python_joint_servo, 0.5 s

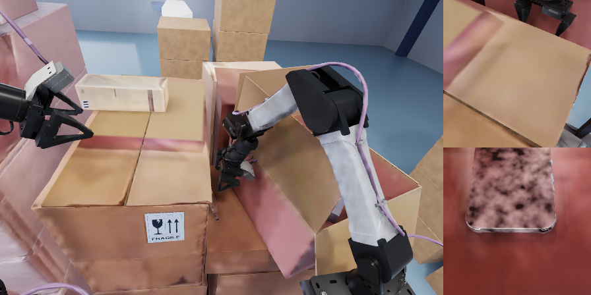R joints 21 136 84 -26 -20 116, 405 -95 -55, 5 39 -92, -100 7 -3, 88. L joints 10 81 67 -55 52 64, 313 229 240, 35 -74 -58, -90 -43 0, 90. Camera -117 33 520, 75 -18 -64, -16 -98 8
right.servo_j([0.363, 2.381, 1.472, -0.462, -0.347, 2.028])
right.gripper.move(0.088)
left.servo_j([0.170, 1.410, 1.165, -0.955, 0.907, 1.115])
left.gripper.move(0.090)

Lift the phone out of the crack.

right.servo_j([0.356, 2.496, 1.519, -0.400, -0.411, 2.046])
right.gripper.move(0.089)
